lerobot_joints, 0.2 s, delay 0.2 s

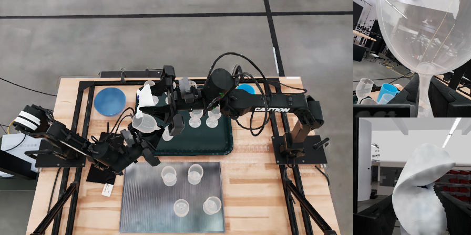R joints -2 102 102 16 -12 1, -12 93 522, -16 95 26, 99 15 4, 39. L joints -21 90 37 76 -56 -6, -4 63 312, 57 -79 21, -79 -46 41, 8. Camera -302 4 1047, 42 1 -91, -1 -100 -1
{"right_j1.pos": -1.6, "right_j2.pos": 102.5, "right_j3.pos": 102.1, "right_j4.pos": 16.1, "right_j5.pos": -11.6, "right_j6.pos": 1.1, "right_grip.pos": 49, "left_j1.pos": -21.2, "left_j2.pos": 90.0, "left_j3.pos": 37.0, "left_j4.pos": 76.5, "left_j5.pos": -55.6, "left_j6.pos": -5.6, "left_grip.pos": 10}

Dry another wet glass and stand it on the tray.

{"right_j1.pos": -1.4, "right_j2.pos": 104.7, "right_j3.pos": 103.9, "right_j4.pos": 16.9, "right_j5.pos": -11.4, "right_j6.pos": 1.1, "right_grip.pos": 44, "left_j1.pos": -21.1, "left_j2.pos": 91.5, "left_j3.pos": 36.7, "left_j4.pos": 80.3, "left_j5.pos": -55.3, "left_j6.pos": -4.8, "left_grip.pos": 0}
